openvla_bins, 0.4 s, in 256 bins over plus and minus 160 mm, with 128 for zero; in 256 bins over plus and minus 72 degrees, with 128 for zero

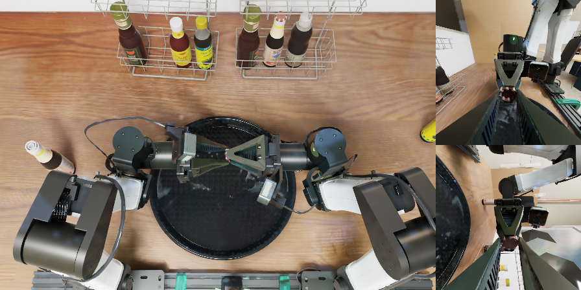R 29 23 734, -100 -1 -1, 1 -31 -95, 28. L 10 21 735, 100 0 -1, 0 94 -33, 28. Camera 896, 0 -34 -94

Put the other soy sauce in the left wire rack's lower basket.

130 129 129 127 128 128 69 126 128 129 128 128 128 109
